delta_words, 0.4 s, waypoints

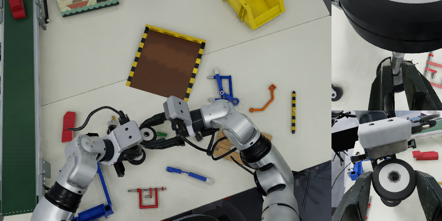R -42 786 223, -95 21 -21, -17 21 96, 48. L -67 855 203, 59 78 18, 41 -11 -90, 10. Camera 947, 0 94 34, 100 0 0

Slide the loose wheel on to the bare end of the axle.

R left 4 down 9 near 3 tipaway 0 close 44 L right 0 tipaway 0 close 10
